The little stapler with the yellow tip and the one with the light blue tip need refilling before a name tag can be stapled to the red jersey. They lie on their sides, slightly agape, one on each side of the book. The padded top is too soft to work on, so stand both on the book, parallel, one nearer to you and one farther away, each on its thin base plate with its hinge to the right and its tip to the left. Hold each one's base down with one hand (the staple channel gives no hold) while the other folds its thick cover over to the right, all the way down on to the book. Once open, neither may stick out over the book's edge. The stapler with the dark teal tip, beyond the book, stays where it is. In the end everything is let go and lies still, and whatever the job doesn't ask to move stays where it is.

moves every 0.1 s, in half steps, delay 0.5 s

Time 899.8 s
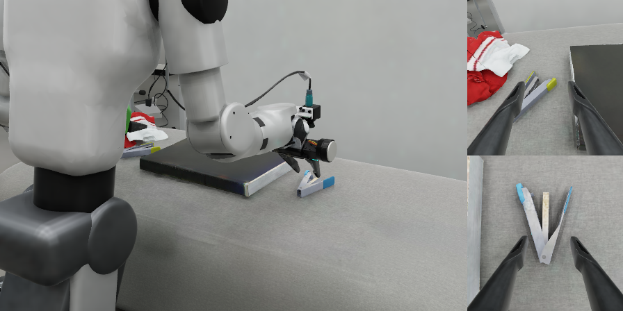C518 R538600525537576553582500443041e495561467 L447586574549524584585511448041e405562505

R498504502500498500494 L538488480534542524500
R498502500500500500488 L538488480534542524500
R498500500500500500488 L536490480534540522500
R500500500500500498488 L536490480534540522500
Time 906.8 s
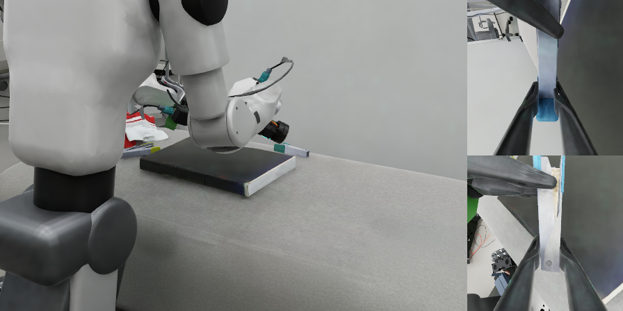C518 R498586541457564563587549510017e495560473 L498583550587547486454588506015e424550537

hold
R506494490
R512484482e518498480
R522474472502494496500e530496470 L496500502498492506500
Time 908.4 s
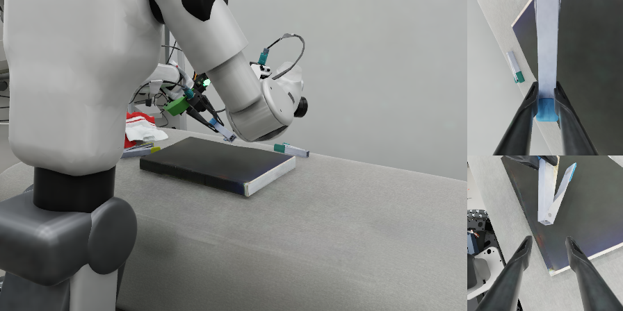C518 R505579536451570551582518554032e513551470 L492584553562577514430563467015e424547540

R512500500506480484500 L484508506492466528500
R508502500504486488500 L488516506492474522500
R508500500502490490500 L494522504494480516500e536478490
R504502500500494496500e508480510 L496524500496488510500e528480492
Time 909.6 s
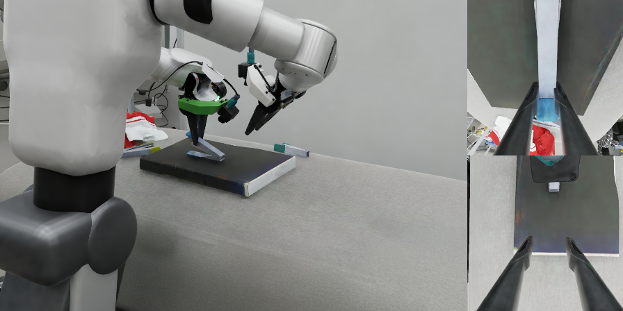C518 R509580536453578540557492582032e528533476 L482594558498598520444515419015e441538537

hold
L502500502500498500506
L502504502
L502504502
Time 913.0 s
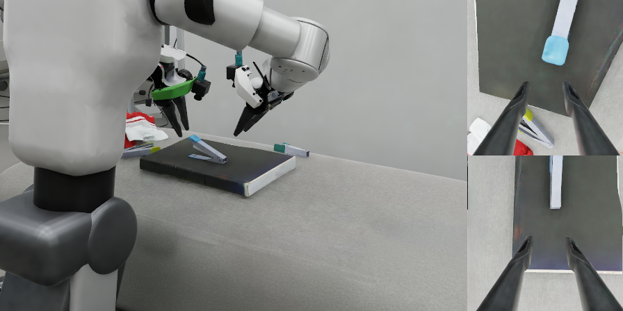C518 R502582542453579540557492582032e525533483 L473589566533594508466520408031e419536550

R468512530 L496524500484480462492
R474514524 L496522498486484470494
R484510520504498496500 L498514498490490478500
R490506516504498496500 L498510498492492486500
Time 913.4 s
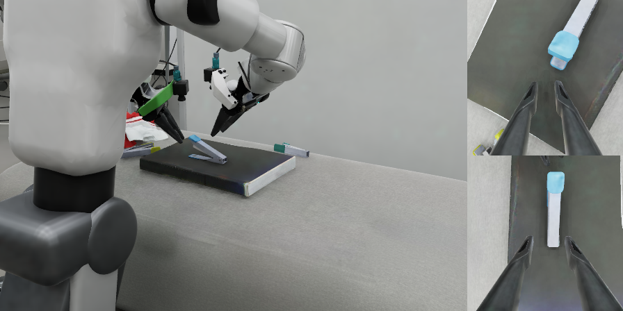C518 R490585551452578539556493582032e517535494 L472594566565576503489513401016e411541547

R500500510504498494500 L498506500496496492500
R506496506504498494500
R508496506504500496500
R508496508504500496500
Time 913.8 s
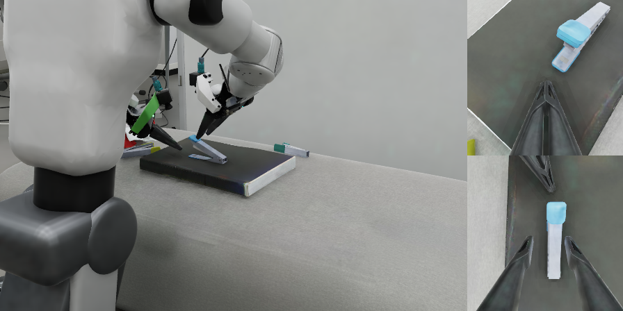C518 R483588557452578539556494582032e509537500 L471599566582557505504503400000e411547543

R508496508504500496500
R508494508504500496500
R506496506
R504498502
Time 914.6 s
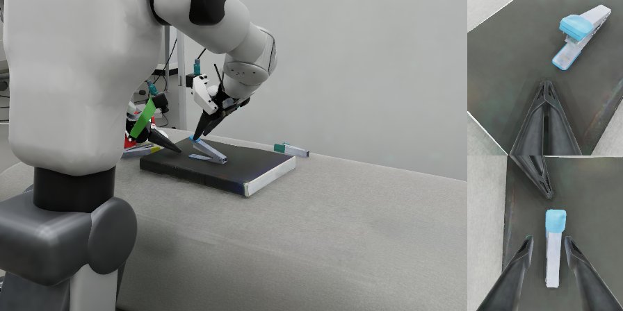C518 R482589558452579539556492583032e507537501 L471600566585553506507500400000e413548541

R506512504504500496500 L516502492498492502500
R512522508508500494500 L530504482498486504500
R508530504 L534502476498488502500
R502530500 L532502480500492502500
R498524498 L526502484
R498518498 L518502486
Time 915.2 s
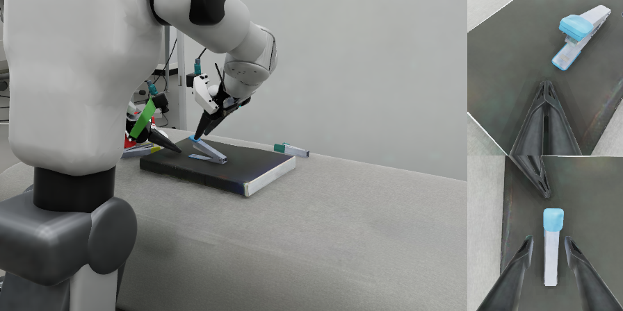C518 R482589558453578541556491582032e506537502 L471600566584553507508500400000e413548541

R498510498498500500495 L508504494
R498504498498500500495 L502508498
R500502500500500500495 L500506500
R500502500500500500495
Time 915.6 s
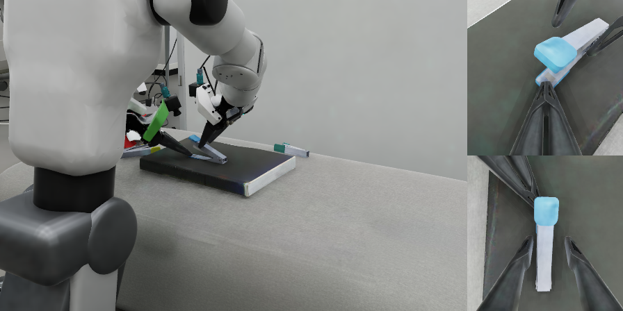C518 R484594559455578543556487582032e502539503 L478600562583555513515500401000e415550539

R498502498498500500495
R498502498498500500495
R500500500500500500495
R502500500500500500495
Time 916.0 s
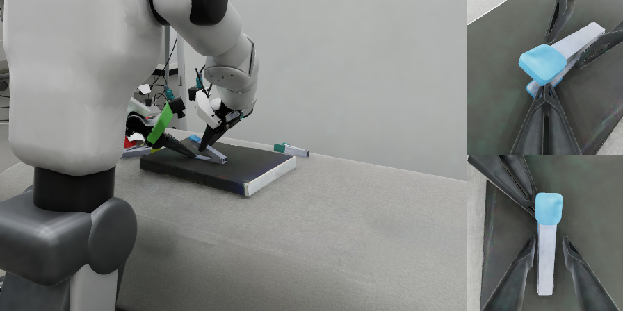C518 R484596559455578543556487582027e498540504 L480601561583555513516500401000e416551538

R500500500500500500495
R500500500500500498495
R500500500500500500495
R500500500500500500495
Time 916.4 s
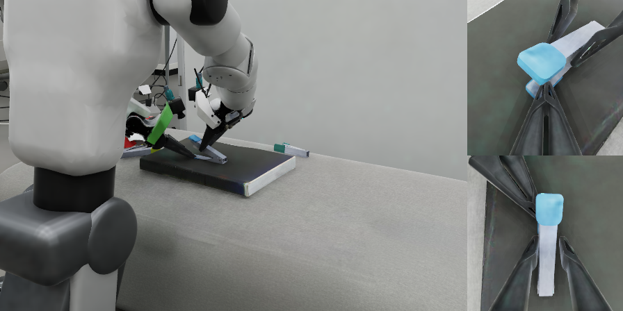C518 R484596559455578543556488582019e498540504 L479602561583555513516500401000e417551538

R500500500500500500495
R500500500500500500508
L500502500
L500506500
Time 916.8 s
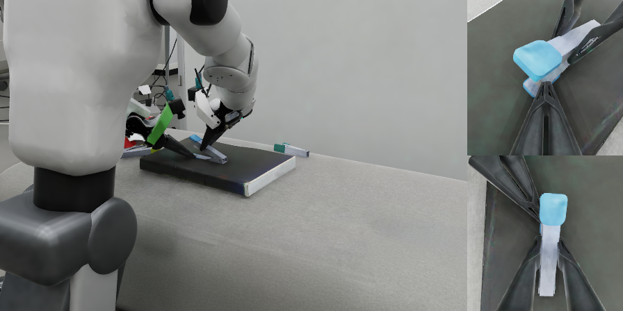C518 R484596559455579543556488582015e498540504 L479602561582555513516500401000e417551538

L500508500
L500504500
L498504500
L498504498
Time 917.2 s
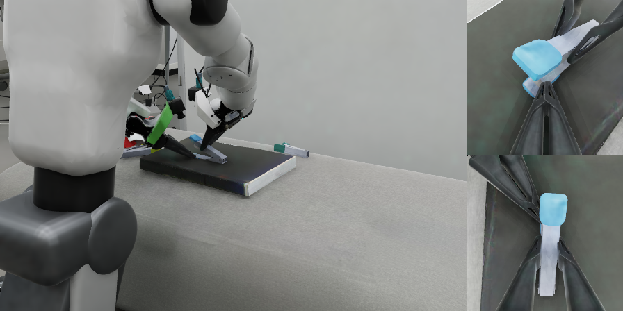C518 R484596559455578543556488582015e498540504 L479602561583555513516500401000e417551538

L498504498
L498504498
L498504498
L498506500
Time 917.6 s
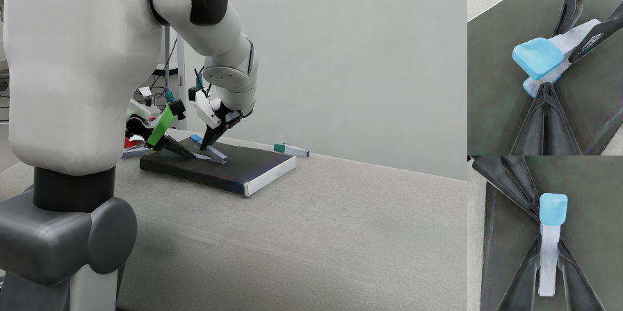C518 R484596559455578543556488582015e498540504 L480602561583554513515500401000e418551538

L498506500
L496504498
L496504498
L496504498
L496506498
L496504498
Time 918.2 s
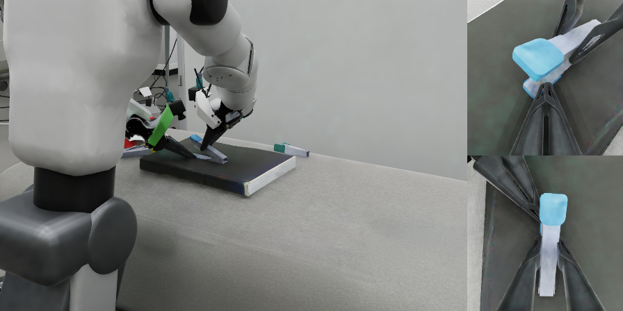C518 R484596559455578543556488582015e498540504 L480602561583554513515500401000e418551538

R502492496500502506500 L496504500
R504484494500506512500 L496504498
R514474488504502514500 L498504500
R522466484508498516500 L498504500
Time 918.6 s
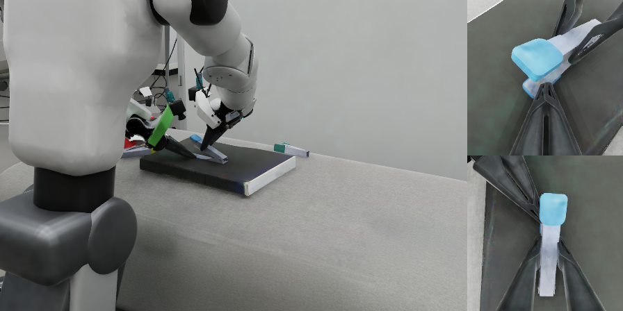C518 R484596559455578543556488582015e498540504 L480602561583554513515500401000e418551538

R530468478504500510500 L496502500
R534474474
R532482478500500502500
R530488482
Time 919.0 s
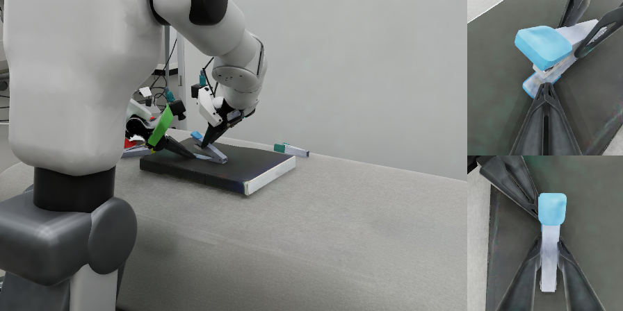C518 R485594558452576544558490581015e503539502 L480602561583554513515500401000e418551538

R516494490e514486496
R504496498e504488504
hold
hold
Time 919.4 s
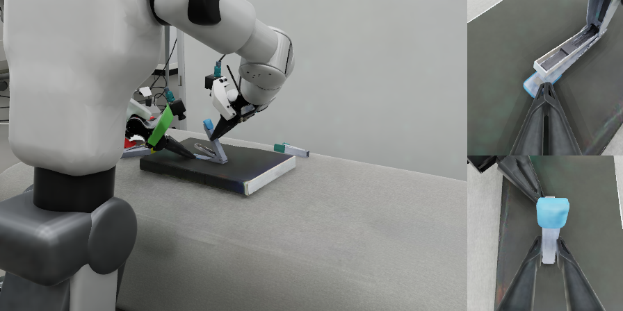C518 R491588554447572545559492581015e514537496 L480602561583554513515500401000e418551538

hold
L498504500
hold
L498502500
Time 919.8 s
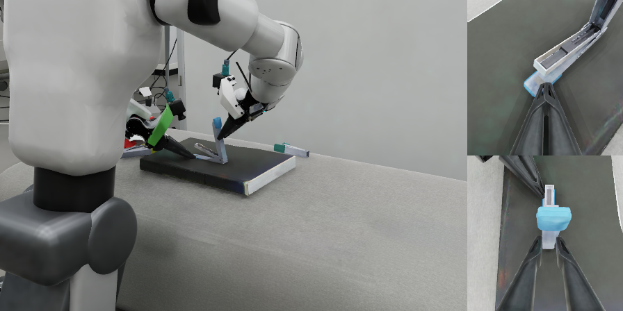C518 R494588552447572545559493581015e517535494 L480602561583554513515500401000e418551538

L498500500
R500500500500500502514
R500500500500500502511
R510486496496500498506
R516472490494502494500
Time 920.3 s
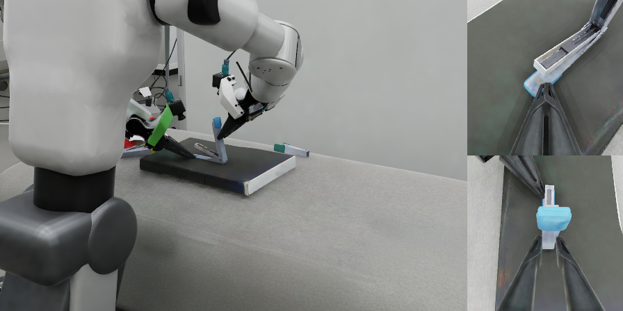C518 R493587552447572545559492581015e517535494 L480602561583554513515500401000e418551538

R510452496490502486500
R498438502486502480500
R478444518484502476494
R464460528480502470494 L500502500
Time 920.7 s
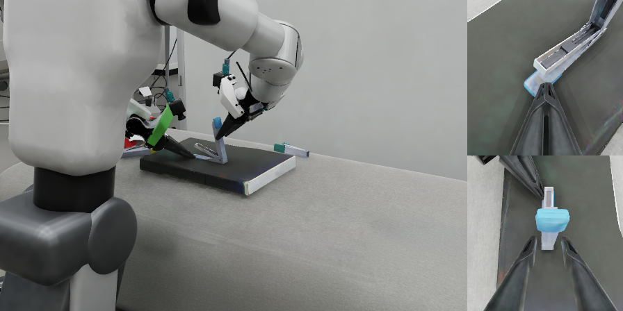C518 R494587552447572545559493581026e518534494 L480602561583555513515500401000e418551538

R456498530480500472488e448480558
R466532528480500472488
R498542502486500480491 L498500500
R524536480496498490493 L498498500
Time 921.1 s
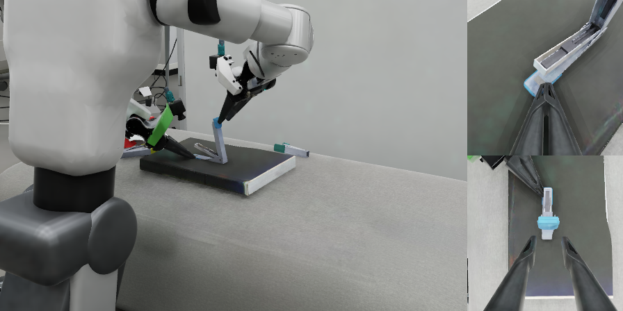C518 R494577551457582538560494580025e520528495 L480602561583555513515500401000e418551538

R550522462502500488495
R558506454506502488500
R564512456510502488500 L502500500
R562526458510500488500
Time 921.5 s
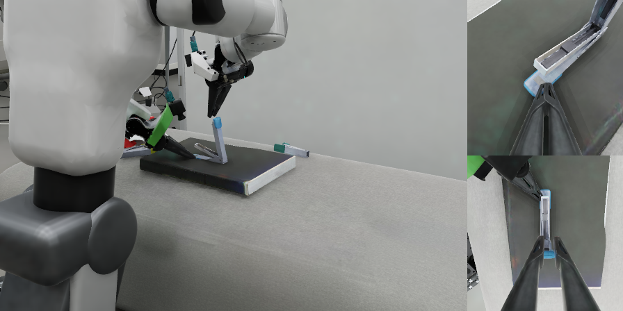C518 R488578556475593526559494580009e513524503 L480602561583554513515500401000e418551538

R552544460508500488500
R544552466508502488500
R528552474506502490500
R520550482504500492500
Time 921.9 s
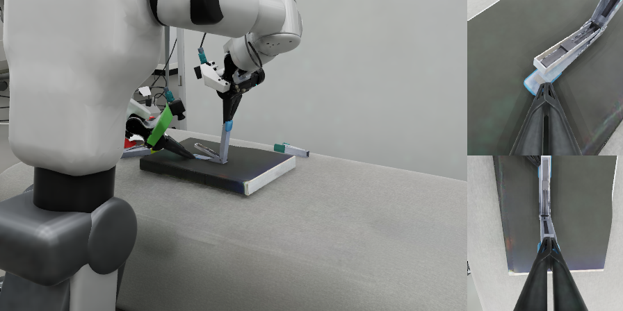C518 R498582549483594529559487580000e519525498 L479602561583555513515500401000e418551538

R512540490502500494500
R506530494502500496500 L500498500
R502516498
R500506498
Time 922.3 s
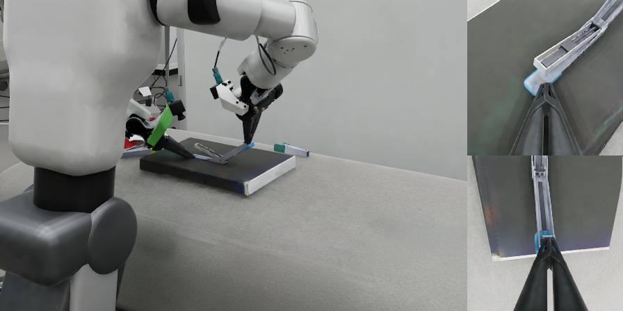C518 R508590542491593536558476578000e523527492 L479602561583555513515500401000e418551538

hold
hold
R500504500 L502500500
R500506500 L502502500
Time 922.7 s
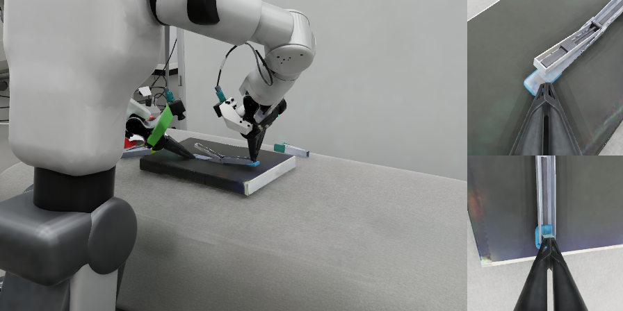C518 R510597540495592538557472577000e522531491 L479602561583555513515500401000e418551538

R500508498
R500506498
R500506500 L498500500
R500506500 L498498500
R500506498
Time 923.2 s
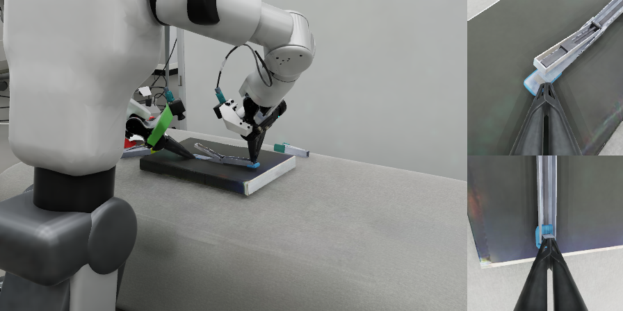C518 R510598540495592538557472577000e522531491 L480602561583554513516500401000e418551538

R502506500 L500500500
R502506500
R500506498 L500502500
R500508498
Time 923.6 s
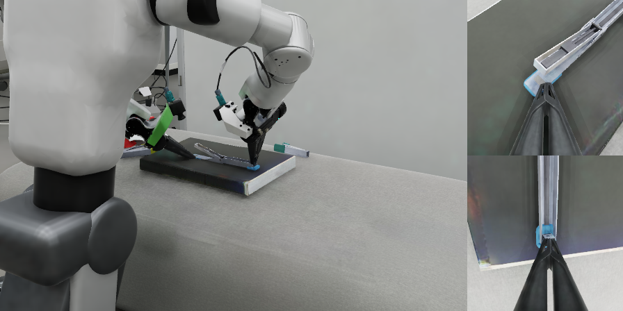C518 R510599540495592538557472577000e521532491 L480602561583555513515500401000e418551538

R500500500
R500500500
R500498500
hold
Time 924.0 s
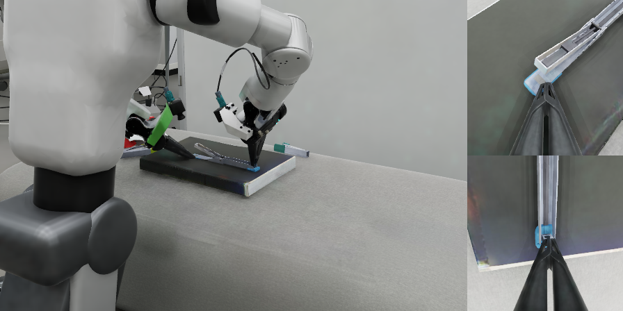C518 R510599540495592538557471577000e521532491 L479602561583555513515500401000e417551538

L500500500
hold
hold
R500490500 L488486508
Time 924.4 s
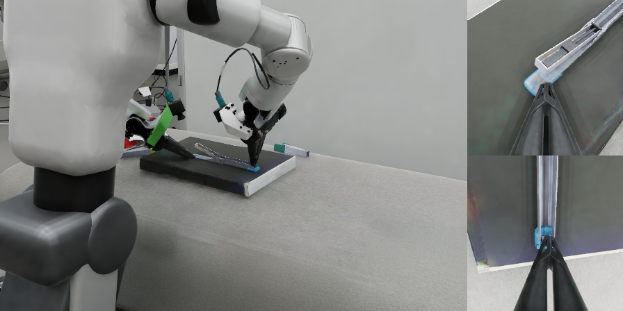C518 R510599541495592538557471577000e521532491 L480602561583554513516500401000e417551538

R500478500 L476472516498498502500
R500462500502500500540 L450462534498490508500
R500452498502500500540 L428460544496486514500
R502448496502500500529 L410466554496484518540
R502446492502500500509 L404470556496482520540
R502454492 L406492556496482518528
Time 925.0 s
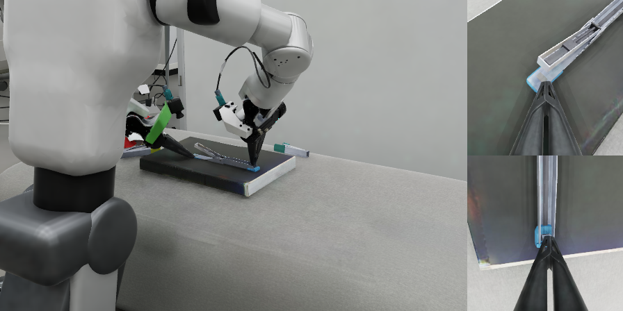C518 R510598540495593537557472578000e522531491 L478601562582555513516500401000e414550539

R500462494 L408512556496484518509
R500474496 L422518546496486516500
R500480496 L436514540498488512500
R500490498 L456508530498492508500
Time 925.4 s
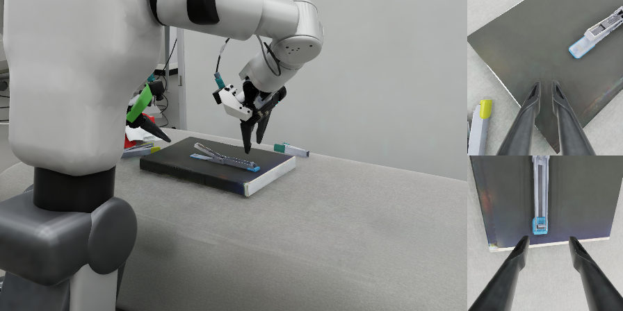C518 R510588539495592538556472578039e526526489 L462594571574565519526498403022e401544543

R502496502 L472504522500494504500
L490500512
L500496504
L504496500
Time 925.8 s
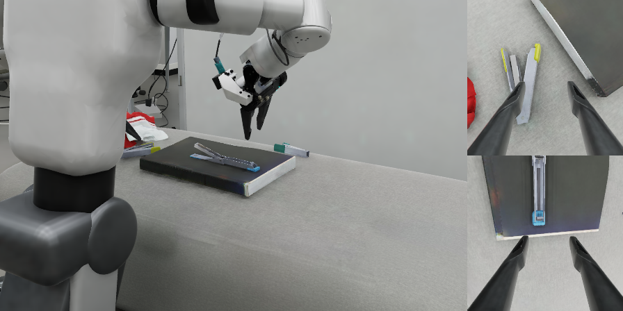C518 R510581538495592538556471578040e528521486 L444596581562575524537499407041e394540544

L502496502
L502496502
L502498502
hold
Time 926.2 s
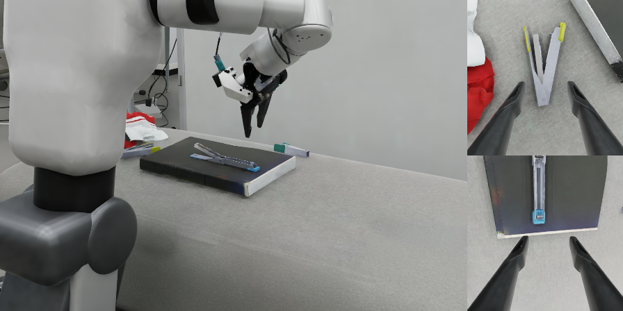C518 R510581538495592538556471577040e528521486 L438598585558577526540500409041e394540545

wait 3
R494498502502506510500 L500520502
R490496506504512518500 L496540504500502500500
R486494510508520528500 L498548500
R482490512510526538500 L500544500
R480490514510530544500 L502534498
R478490516512530546500 L502524498
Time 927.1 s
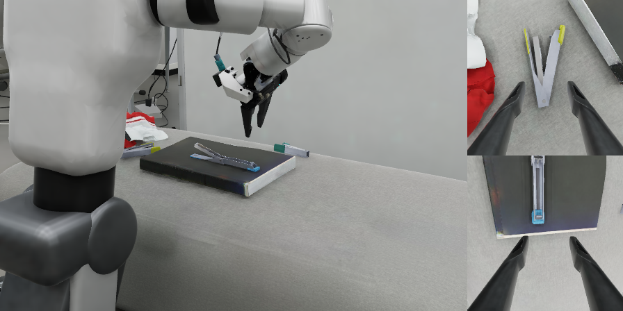C518 R510580538494592539557472577040e529521485 L438598585559576526540500408041e395540545

R478490516512530546500 L500512500500500502494
R480488516510532546500 L500504500500500502494
R478488518510532548500 L500500500500500500488
R476490518512530546500 L500500500498500500488
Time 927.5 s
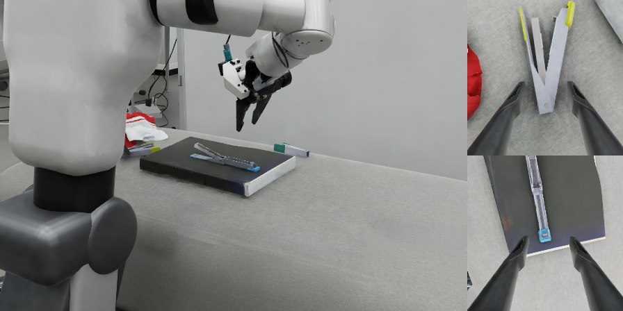C518 R506578541479586547574483565040e529523484 L438607586559576525540500408041e405545544

R474492522512530546500 L500500500500500500488
R472492526510530548500 L500500500500500500488
R472492530510532548500e478546498 L500502498500500500488
R472492530512532548500e472548500 L498502498500500500490
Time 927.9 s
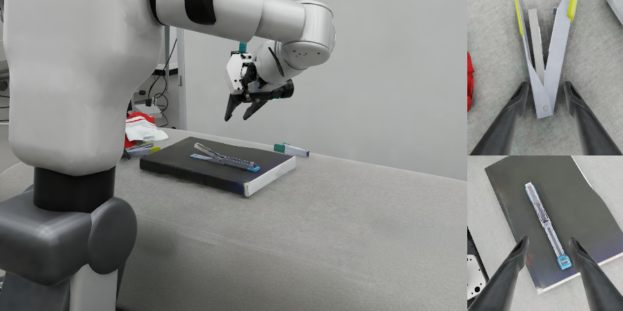C518 R501575545463570561589508545040e529527481 L438609585559577526540500408033e412547542

R472494528512530548500 L498502498500500500490
R472494526510528544500 L498502500500500500491
R476496522508524538500 L498502500498500502494
R480496518506520532500 L500502500498502502494
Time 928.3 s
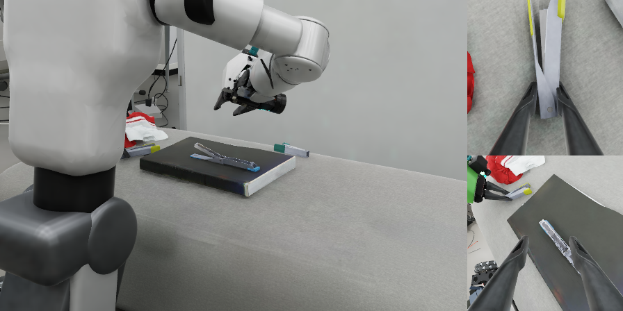C518 R496572550458549576589536526040e526533481 L438609586559576526540500408018e413547542

R484496514504514522500 L500500500500502500504
R488498510504508516500
R496500504502504508500
hold
